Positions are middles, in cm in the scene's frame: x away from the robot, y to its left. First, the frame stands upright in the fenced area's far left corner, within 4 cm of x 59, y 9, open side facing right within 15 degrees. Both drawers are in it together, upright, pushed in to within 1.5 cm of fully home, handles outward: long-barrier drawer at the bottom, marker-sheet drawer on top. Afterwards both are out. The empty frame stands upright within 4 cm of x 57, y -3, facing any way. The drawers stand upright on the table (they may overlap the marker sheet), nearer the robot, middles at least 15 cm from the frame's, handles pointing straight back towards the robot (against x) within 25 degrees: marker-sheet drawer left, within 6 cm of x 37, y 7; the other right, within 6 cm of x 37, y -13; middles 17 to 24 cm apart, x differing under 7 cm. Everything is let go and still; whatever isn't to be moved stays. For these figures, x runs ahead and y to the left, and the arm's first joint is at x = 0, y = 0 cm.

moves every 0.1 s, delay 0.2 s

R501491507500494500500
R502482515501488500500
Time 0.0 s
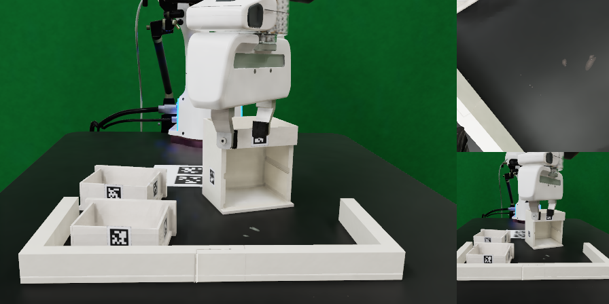C513 R505531388500600496545503589080e491406479

R503470528501478500500
R503460541502470500500
R502460551502465500492
R501465557502463500492
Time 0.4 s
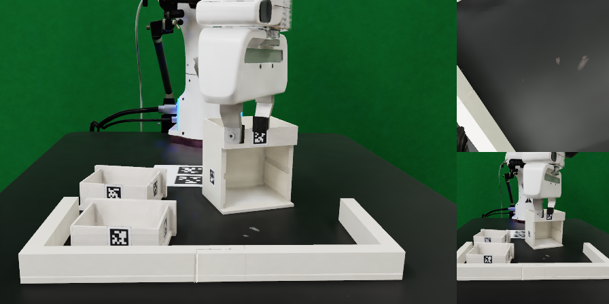C513 R507529390500600497532503595080e491405482

R501473560502462500488
R501480560502461501492
R501484555502464501491
R500486550501468501494
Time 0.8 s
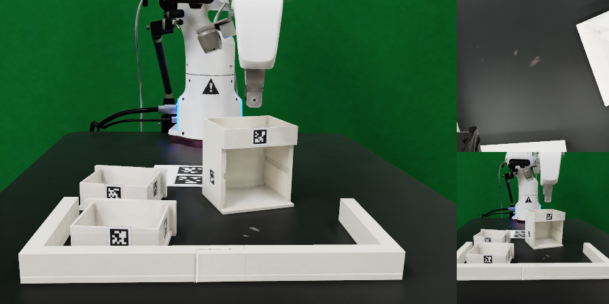C513 R508520404500600499491501600066e491398496

R499488535501479500500
R498489523500488500500
R498491513500494500500
R498493508500497499500
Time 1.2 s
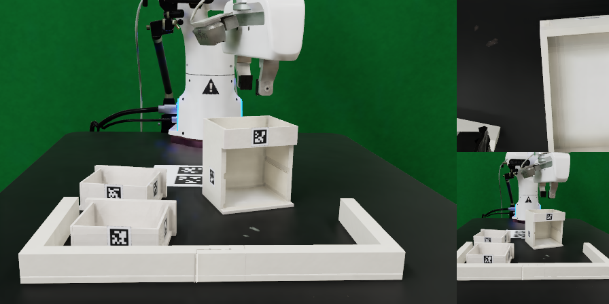C513 R508519415499600500466500594061e492395504

R499494506
R499494505
R499494504
R499495504
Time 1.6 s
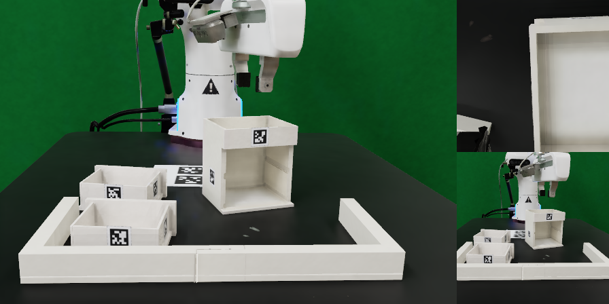C513 R508518416500600500464500593061e493394507

R499497503
R500499501
R500500500
hold
